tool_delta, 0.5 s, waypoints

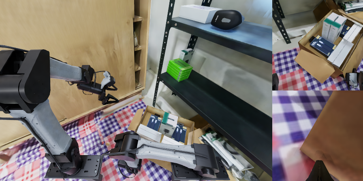R -1 886 287, 8 58 81, 93 -35 16, 0. L -120 456 430, 81 57 14, 21 -5 -98, 98. Camera 931, -1 70 71, 100 1 0

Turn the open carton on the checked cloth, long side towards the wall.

R501506502497502499500 L510498490504502503501
